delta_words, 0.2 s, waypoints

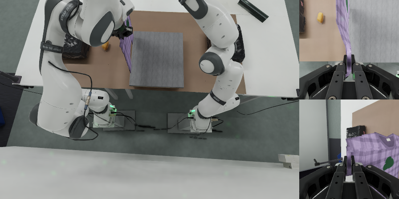R -123 532 761, -77 60 19, 61 79 -3, 11. L -139 595 473, -1 95 30, 100 2 -5, 11. Camera 1101, 0 97 25, 100 0 0

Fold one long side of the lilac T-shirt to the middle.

R right 2 up 2 near 2 ccw 1 close 11 L up 1 near 2 tipaway 0 close 11
